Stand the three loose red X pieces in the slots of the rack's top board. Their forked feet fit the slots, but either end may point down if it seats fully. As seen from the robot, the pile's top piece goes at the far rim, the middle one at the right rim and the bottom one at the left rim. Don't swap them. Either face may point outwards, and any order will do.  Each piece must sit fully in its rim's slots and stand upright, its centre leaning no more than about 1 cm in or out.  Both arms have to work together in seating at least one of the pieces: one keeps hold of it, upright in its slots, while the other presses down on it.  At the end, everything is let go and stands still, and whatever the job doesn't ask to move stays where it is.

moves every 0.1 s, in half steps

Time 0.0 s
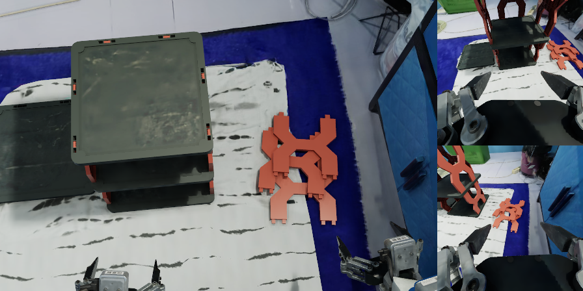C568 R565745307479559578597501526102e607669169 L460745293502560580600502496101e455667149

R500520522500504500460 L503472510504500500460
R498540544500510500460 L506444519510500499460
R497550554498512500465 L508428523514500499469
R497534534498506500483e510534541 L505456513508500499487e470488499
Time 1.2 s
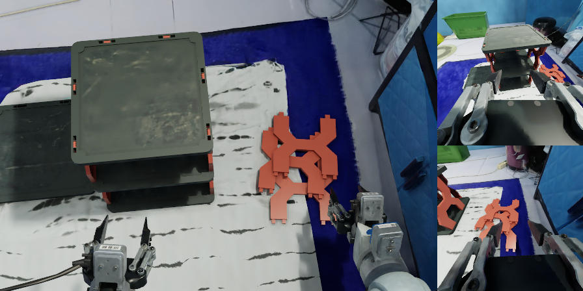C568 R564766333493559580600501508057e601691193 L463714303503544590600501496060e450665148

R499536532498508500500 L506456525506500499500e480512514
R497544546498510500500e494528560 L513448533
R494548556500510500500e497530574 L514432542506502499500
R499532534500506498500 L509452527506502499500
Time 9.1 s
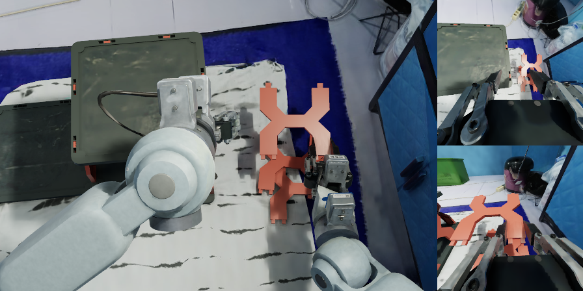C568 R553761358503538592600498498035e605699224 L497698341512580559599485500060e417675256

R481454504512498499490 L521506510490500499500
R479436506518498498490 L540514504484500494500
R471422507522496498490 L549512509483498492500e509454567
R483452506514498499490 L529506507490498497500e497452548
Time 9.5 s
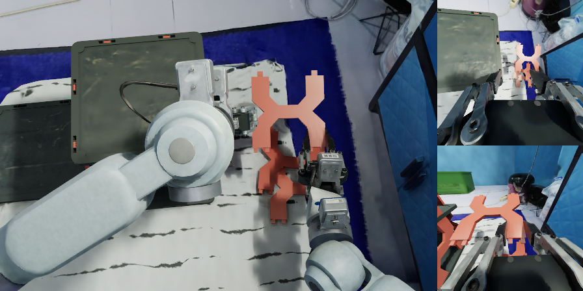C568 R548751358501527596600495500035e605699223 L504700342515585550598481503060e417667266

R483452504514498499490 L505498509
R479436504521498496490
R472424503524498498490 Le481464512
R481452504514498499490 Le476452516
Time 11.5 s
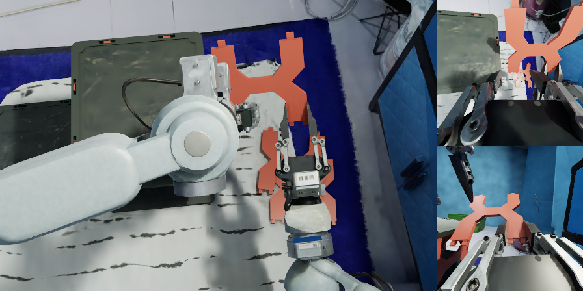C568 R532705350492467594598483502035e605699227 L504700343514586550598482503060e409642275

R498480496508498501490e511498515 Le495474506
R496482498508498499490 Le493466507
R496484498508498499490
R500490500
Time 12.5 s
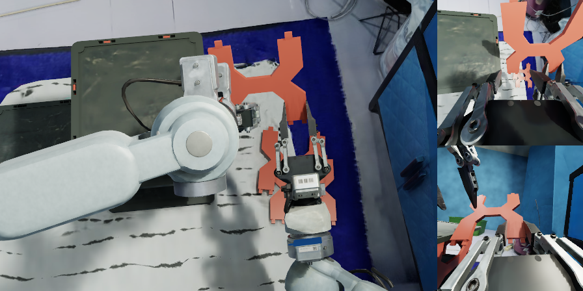C568 R532703349490462592598481503035e606699229 L505700343514586550598482503060e408639276

R502496502
hold
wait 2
L503522510500500500494
L504540519500500498494
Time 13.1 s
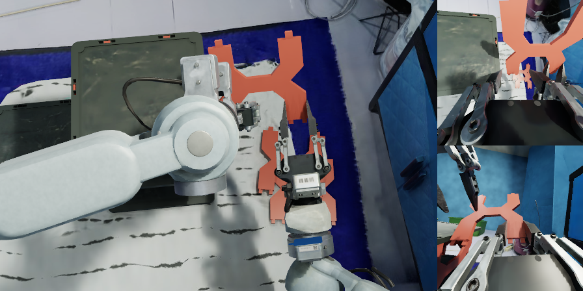C568 R532702349490462592598482503035e606699229 L505702344515585550598481503057e408639276

L502548518
L499530510
L501524508
L503524510e507498509
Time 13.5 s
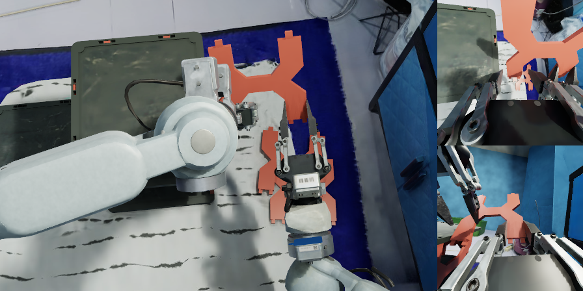C568 R532702349490462592598482503035e606699229 L505708347516585550598480503055e409641276

L503526508e507498509
L501516510
L501514510
L501516508
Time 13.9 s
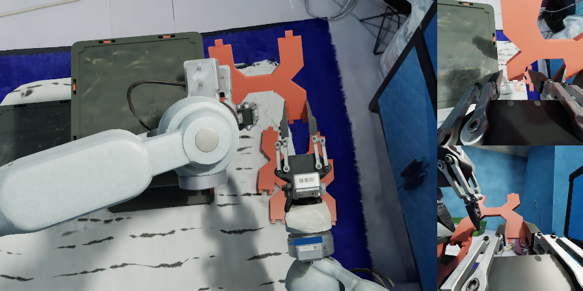C568 R532702350490462592598482503035e606699229 L506712348515585550598481503055e410641277

L501518506
L503516506
L502512504
L502508500
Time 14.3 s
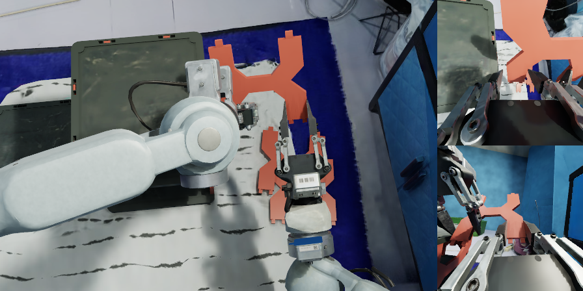C568 R532702350490462592598482503035e606699229 L506714349515585550598481503055e411642277

hold
hold
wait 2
L500502500498500500460
L500500500500500500460
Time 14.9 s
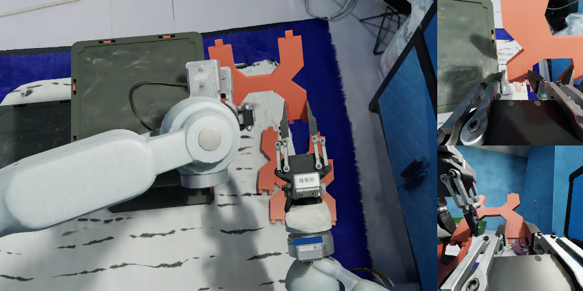C568 R532702350490462592598482503035e606699229 L506714349515586549598481503040e411642278

L500498502500500500460
L498498502500500500465
L500498502500500500465
L500498502500500500465
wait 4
R500500500498500500523
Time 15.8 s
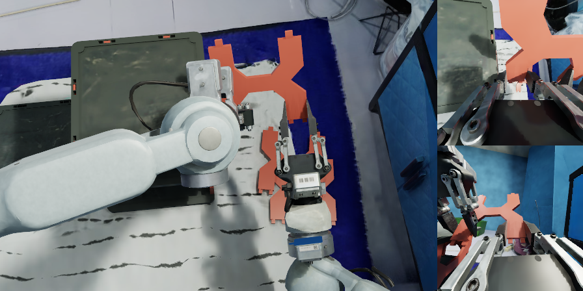C568 R532702350490462592598482503036e606699229 L506714349515586549598481503036e411642278

R500500500498500500523
R500500498500500500520
R498502498500500500507
hold
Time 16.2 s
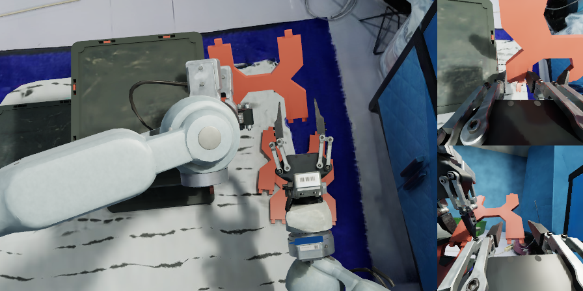C568 R532702350491462592598482502057e606699229 L506714349515586549598481503036e411642278

R496504500
R496504500
R498502498
R498502496
R499504492
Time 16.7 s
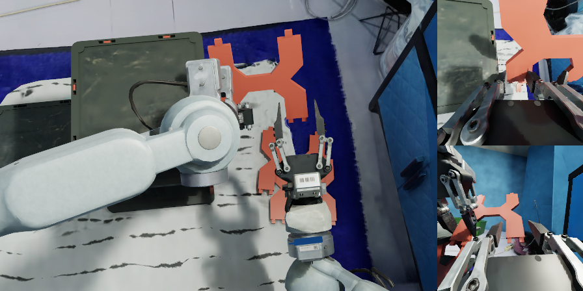C568 R532702349491462592598482502057e606699228 L506714349515586550598481503036e411642277

R501522472496498502500 L483476508502498502490
R505542454490498503500 L468452517
R503548450488498503500 L463442524504498502490
R505546472483498504500 L455462532506498505490
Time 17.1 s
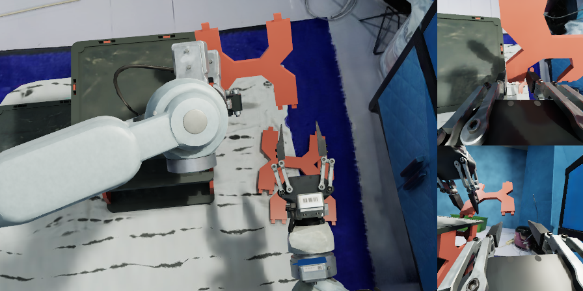C568 R534710342491469595599485504057e608698223 L500706353513585551598483504036e408638276

R505548490479496508500 L448480539508498505490
R503548494479496508500 L439486546508496505490
R498530496487496505500 L459492530
R500532498488496503500 L459492532504498504490
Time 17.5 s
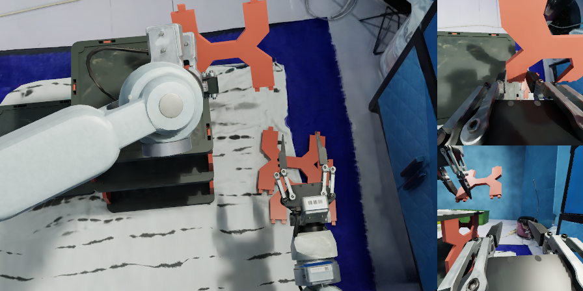C568 R535718342491480598599490507057e610697221 L491704359510584554599485504036e405636273

R506544501481498506500 L450492539505498507490
R506550499477498506500 L435490550507496507490
R502530498488498503500 L459496530504498504490e491506487
R506532499488500503500 L457498530504496504490e493510487
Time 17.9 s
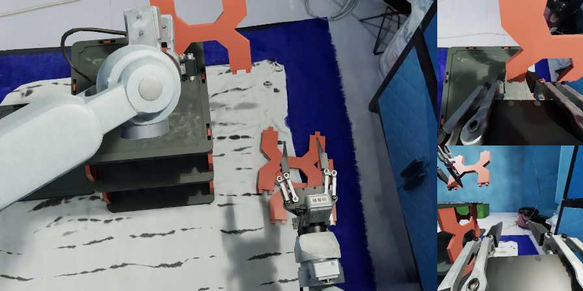C568 R537726342491492599600495509057e612696220 L481702367506582557599489505036e403635271

R508550499479500504500 L450498537506498505490
R510556499478500504500 L435498546508496505490
R506532499488500503500 L455500530504496502490
R508534499486502503500 L457500530504496504490
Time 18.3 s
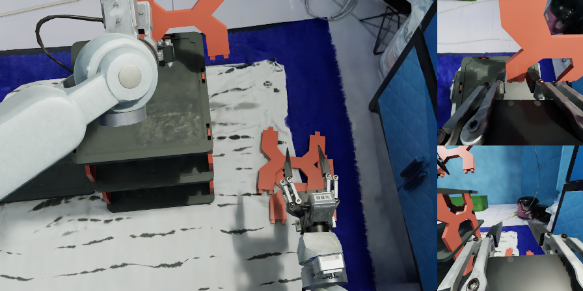C568 R539736342492505600600499508057e613695220 L472701374503580561599491506036e401635269

R512552497480504502500 L450496539505498507490
R514556497480504502500 L435498546505496507490
R508538499486502501500 L455500530504496504490
R510540499486502501500 L455502530504498504490
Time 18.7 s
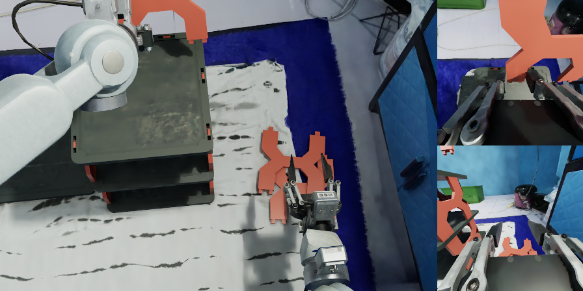C568 R542745342495518598600501505057e612695219 L463700381500577563600494507036e401634269

R512552497480504502500 L448502537506498505490
R516560498478506502500e487504489 L431504545507494507490
R508538497486504501500e487504489 L455504530504496504490
R515544495484504500500 L464524522502498504490
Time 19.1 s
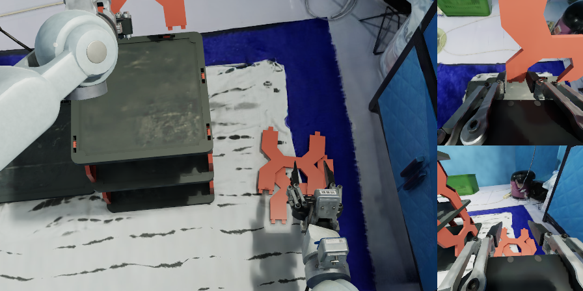C568 R545755342499531595600503501057e611696218 L453701389496575566600497509036e401634268

R519564496478506502500 L465542527504500504490e503500506
R518562498478506500500 L462552522e505504507
R518560500478506500500 L477530510
R520560500478506500500 L492510503
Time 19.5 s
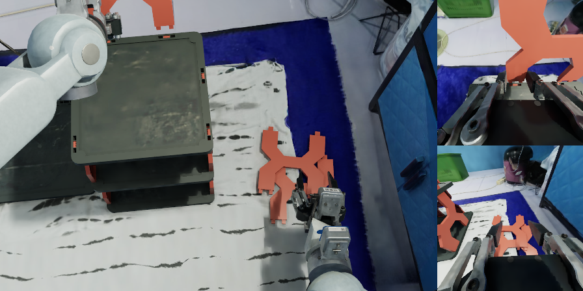C568 R550768341503546589600503495057e609696219 L448707392495574567600499509036e401634269

R518556500480506500500 L500506498
R508534499488504501500e486506499 L500506498
R506528501492502501500 L500504500
R508532497490502501500 L500504498
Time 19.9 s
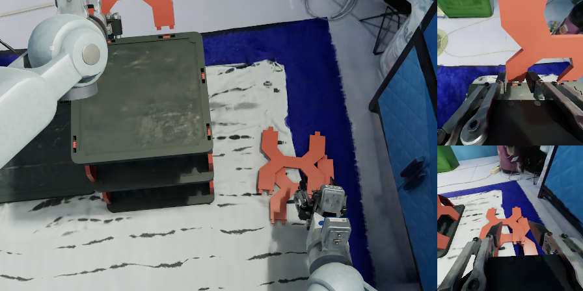C568 R552776341506554584600503492057e607697220 L448707392495574567600499509036e401634269

R510534497488504499500 L500504498
R504524500492502499500 L500506498e502488504
R502518500494502501500 L500504498e501488506
R504518498494502501500
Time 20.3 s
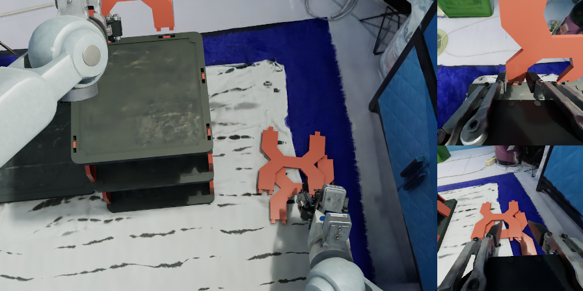C568 R554780341508559580599502489057e606698221 L448707392495574567600499509036e401633269

R502516500494500499500
R502516500494500499500
R502516500494502501500
R500512500
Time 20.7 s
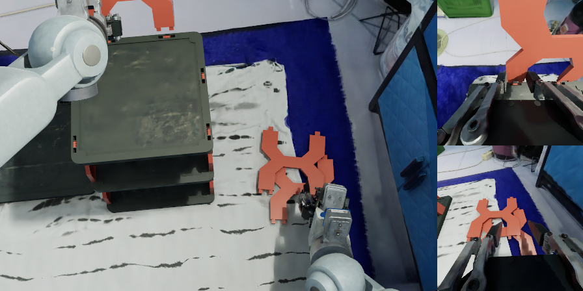C568 R555783341508562578599501488057e605698222 L448707392495574567600499509036e401632269

R498506500
R496504498
R496502500e505498509
R496502500e505498509
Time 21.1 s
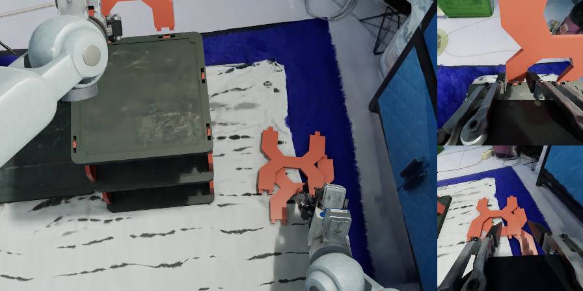C568 R555784341508563578599502488057e605698222 L448708392495574567600499509036e401632269

hold
hold
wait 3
L502506498
L503512494500498502490
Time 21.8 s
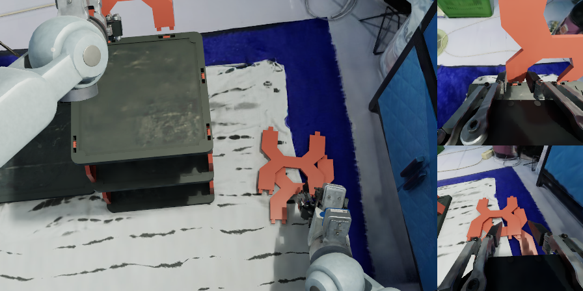C568 R555784341508563578599502488057e606698223 L448708392494574567600499510036e401633269

L505516492
L507516491
L503512494
L501512494
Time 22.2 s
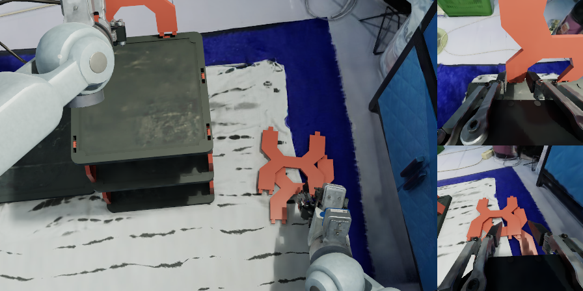C568 R555784341508563578599502488057e606698223 L449710391494574567599499510036e402633270

L500512496
L500512496
L498508498
L496508498
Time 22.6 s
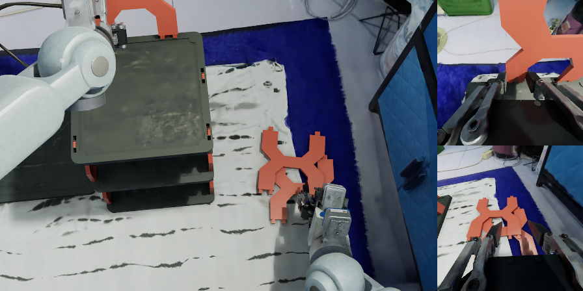C568 R555784341508563578599502488057e606698223 L449711390494574567599499510036e402634269

L494506497
L490506497
L488506497
L490506497
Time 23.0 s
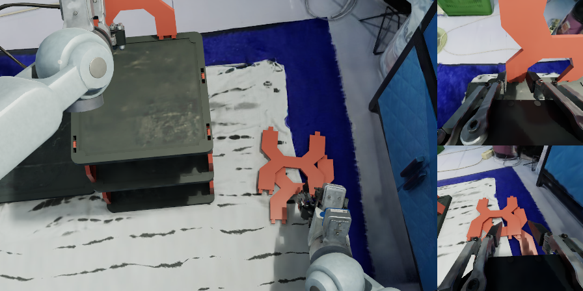C568 R555784341508563578599502488057e606698223 L449711390494574567600499510036e401634269

L496506500
L500506500
L502508500
L504508500
L500508500
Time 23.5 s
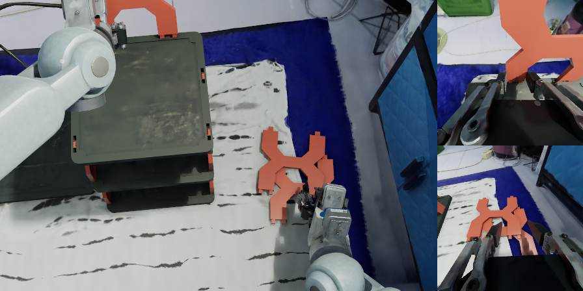C568 R555784341508563578599502488057e606698223 L449711391494574567599499510036e402634269

L494508497502500500490
L492508497506500501490
L492508495508500503490
L497508494510500503490
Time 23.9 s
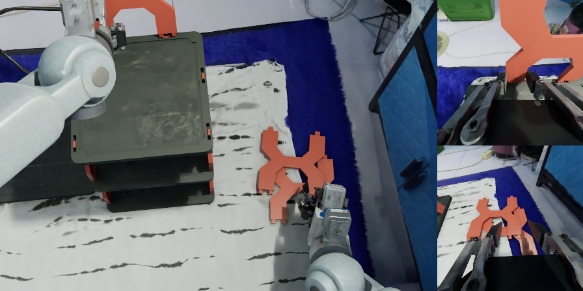C568 R555784341508563578599502488057e606698223 L449711391493570572600499510036e401635268

L499508494514500501490
L499508492518500502490
L501510490518500502490
L501512488520500502490
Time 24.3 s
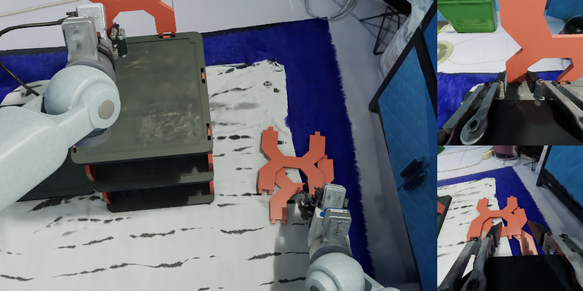C568 R555784341508563578599502488057e606698223 L449711391492558581599499510036e399638265

L501512488520500504490
L499514486518500504490
L499516488516500502490
L499518488510500501490
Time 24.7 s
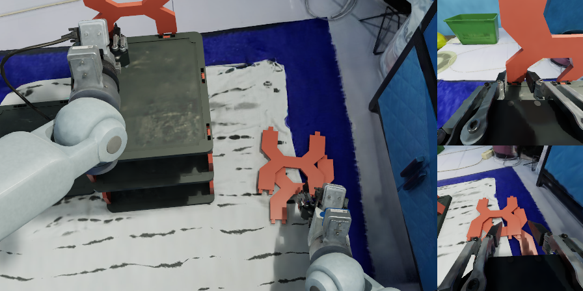C568 R555784341508563578599502488057e606698223 L449710390492545589599499510036e399641263

L499520488506500503490
L497520488
L497520490e501512492
L499520490
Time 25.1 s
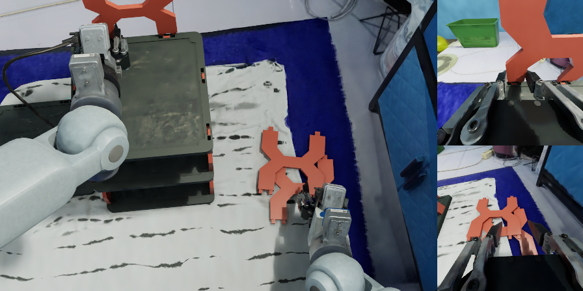C568 R555784341508563578599502488057e606698223 L449710390491542590599499510036e399643262

L499520490
L497520490
L497520490
L499520490
L499520490
L497504494484500500490
L496490496472500499490
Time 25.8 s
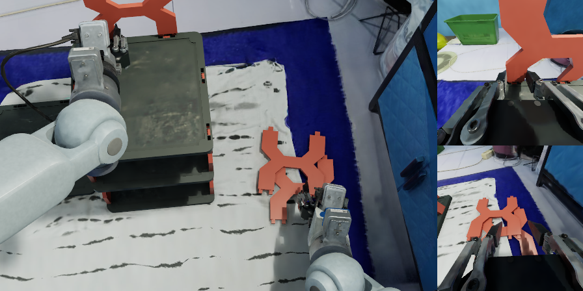C568 R555784341508563578599502488057e606698223 L449710390492549587599499510036e399641262

L496488500466500497490
L495486508466500497490
L492484517466500497490
L492484519468500497490
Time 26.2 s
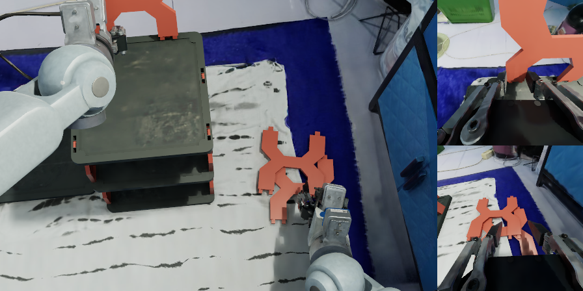C568 R555784341508563578599502488057e606698223 L449710390494571570600499509036e400636266

L490486517484498498490e512494519
L491490511
L496502500
L498504498
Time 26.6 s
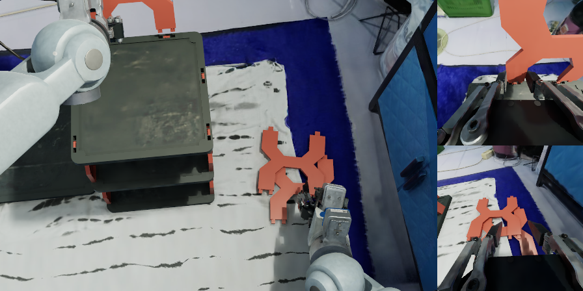C568 R555784341508563578599502488057e606698223 L449708391494574567599499510036e401635269

L498500500
hold
L500506498
L502512496
L503514494
L503512494
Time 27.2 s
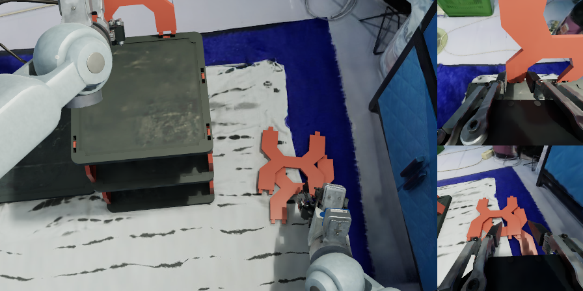C568 R555784341508563578599502488057e606698223 L449710391494574567599498510035e401636268

L503512494
L500512496
L500512496
L498508498
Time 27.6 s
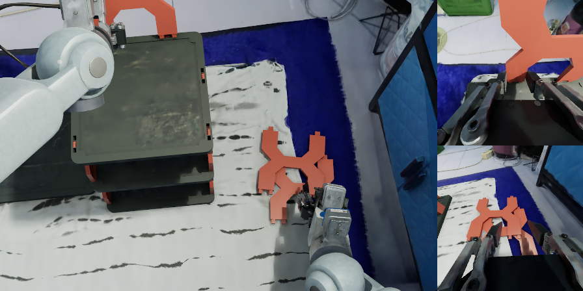C568 R555784341508563578599502488057e606698223 L449711390494574567599499510035e401636268

L498508498
L494506497
L492506497
L490506497
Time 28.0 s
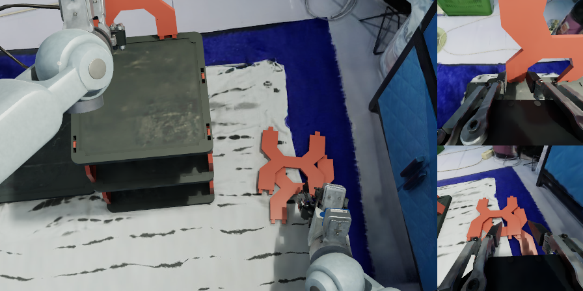C568 R555784341508563578599502488057e606698223 L449711390495573568599498510035e401636268

L490506497e498490502
L494508499e500490504
L498508500
L500508500
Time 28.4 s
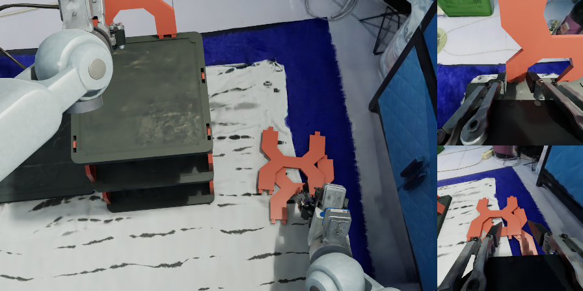C568 R555784341508563578599502488057e606698223 L449711391494573568599498510035e401635269

L502508498
L500508498
L496508498500500502490
L494508497504500502490
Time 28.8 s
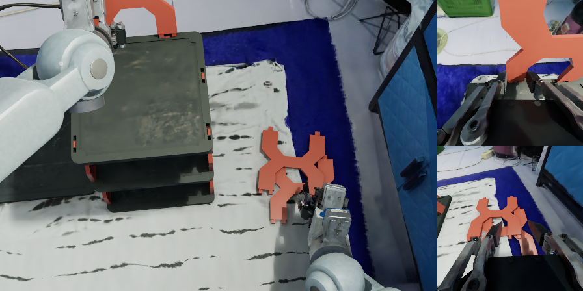C568 R555784341508563578599502488057e606698223 L449711391494572569599499510035e401635269

L494508495508500503490
L497508494512500501490
L499508494514500501490
L499510492516500504490
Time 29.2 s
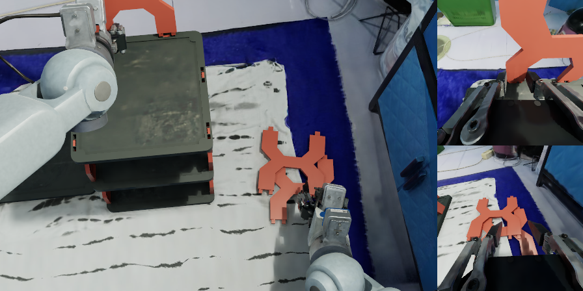C568 R555784341508563578599502488057e606698223 L449711391493565576599499510035e400637266

L499510490518500504490
L499512488520500502490
L499514488520500502490
L499514488518502504490
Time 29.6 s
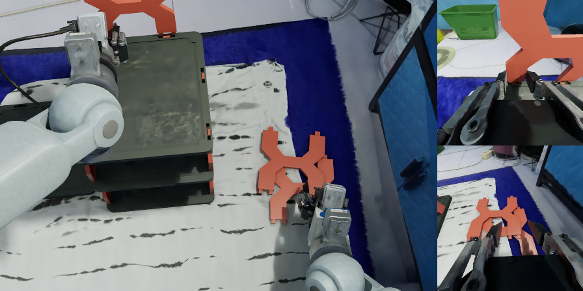C568 R555784341508563578599502488057e606698223 L449710391492551586600499510036e399640263

L499516488516502504490
L499518488512500501490e499526486
L499520488508500501490e501524488
L499520488
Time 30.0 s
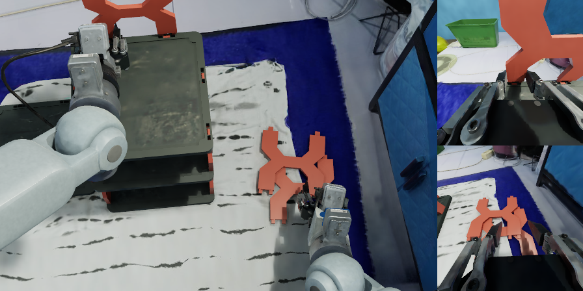C568 R555784341508563578599502488057e606698223 L449710390492541591600499509036e399644261

L499520490
L497520490
L499520490
L499520490
L497520490
L497520490
L499520490
L497506494482500500490
L496490496470500499490
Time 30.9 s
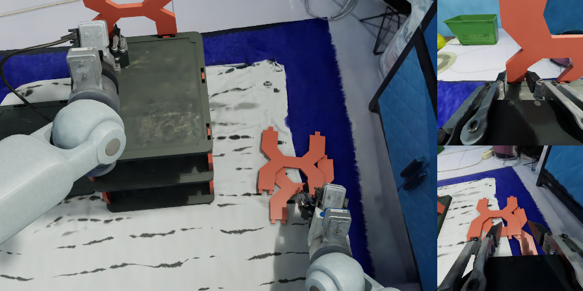C568 R555784341508563578599502488057e606698223 L449710390492549587600499509036e399642262

L496488500466498497490
L495488510466498497490
L496484518466500497490
L492484519468500497490
